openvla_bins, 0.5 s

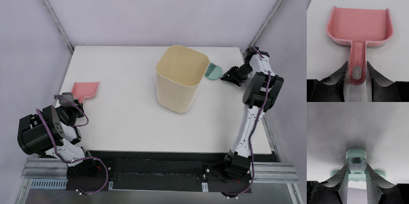R 425 -145 1029, -19 34 92, -64 66 -38, 24. L -389 9 904, -6 -73 68, 100 -7 2, 27. Camera 835, -1 -50 -87

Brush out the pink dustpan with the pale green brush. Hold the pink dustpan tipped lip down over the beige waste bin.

128 128 128 128 128 128 0 129 128 128 128 129 129 0
